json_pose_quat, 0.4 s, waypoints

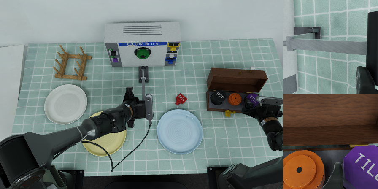R 300 -451 50, 82 -8 -57, -11 -99 -2, 61. L 281 33 99, 53 -23 -81, -84 0 -55, 18. Camera 3 -5 858, 38 2 -92, 0 -100 -2
{"right": {"position": [0.300, -0.451, 0.050], "rotation": [0.017, 0.883, -0.054, 0.466], "gripper": 0.061}, "left": {"position": [0.281, 0.033, 0.099], "rotation": [0.123, -0.651, 0.695, -0.279], "gripper": 0.018}}

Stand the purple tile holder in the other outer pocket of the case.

{"right": {"position": [0.314, -0.487, 0.104], "rotation": [0.112, 0.886, -0.082, 0.442], "gripper": 0.036}, "left": {"position": [0.315, 0.030, 0.143], "rotation": [0.139, -0.641, 0.692, -0.301], "gripper": 0.000}}
